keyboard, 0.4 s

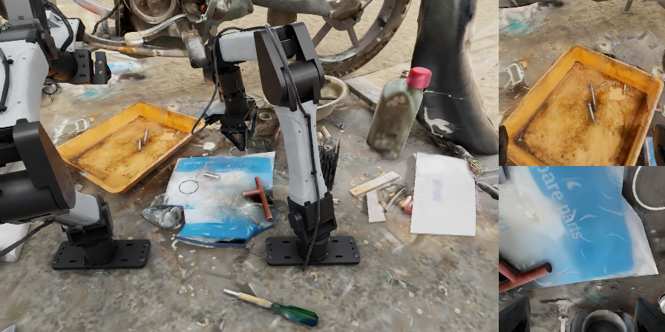R -17 528 736, 19 98 -10, 32 3 95, 68. L -374 332 721, 1 57 82, 100 -1 0, 98. Camera 636, -1 65 76, 100 1 0

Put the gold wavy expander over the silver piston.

R> d21 f7 s11 i3 j2
